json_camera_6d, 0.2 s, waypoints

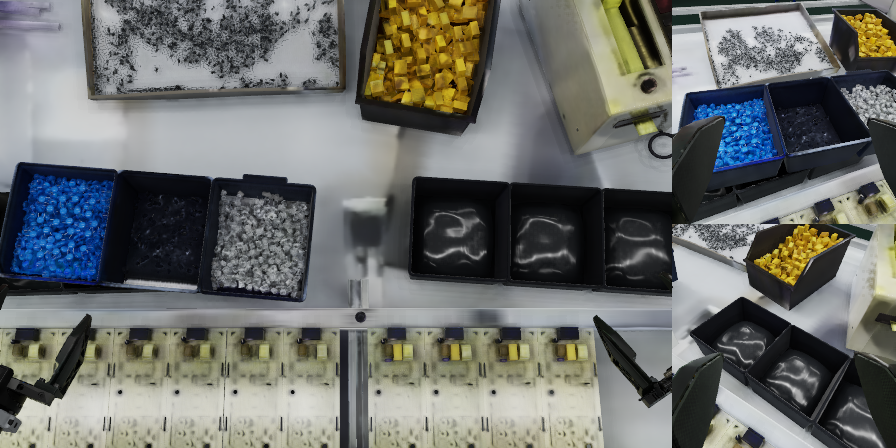R 282 75 666, -46 -68 56, 85 -52 7, 70. L -274 81 664, 35 -81 47, 94 32 -14, 82. Camera 886, -1 -25 -97
{"right": {"position": [0.282, 0.075, 0.666], "rotation": [-0.248, -0.510, -0.824, 0.851, -0.521, 0.066], "gripper": 0.070}, "left": {"position": [-0.274, 0.081, 0.664], "rotation": [0.040, -0.489, -0.871, 0.937, 0.321, -0.137], "gripper": 0.082}}

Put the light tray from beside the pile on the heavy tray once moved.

{"right": {"position": [0.275, 0.071, 0.694], "rotation": [-0.423, -0.498, -0.757, 0.733, -0.679, 0.037], "gripper": 0.055}, "left": {"position": [-0.274, 0.081, 0.664], "rotation": [0.040, -0.489, -0.871, 0.937, 0.321, -0.137], "gripper": 0.082}}
